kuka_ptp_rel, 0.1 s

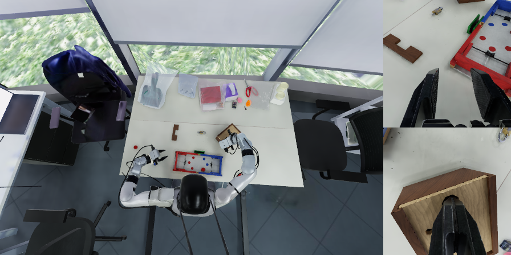R joints -93 -66 99 37 24 -32 60, 346 -198 84, 16 30 -94, 84 46 29, 0. L joints 18 85 4 -8 -57 -6 -50, 236 190 96, 42 -77 -47, -88 -48 1, 37. Camera 70 26 1122, 32 0 -95, 5 -100 1

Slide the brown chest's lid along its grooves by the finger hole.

R: PTP_REL {A1 -0.09, A2 -0.23, A3 0.11, A4 -0.56, A5 -0.10, A6 0.34, A7 -0.22}
L: GRIP(38.1)
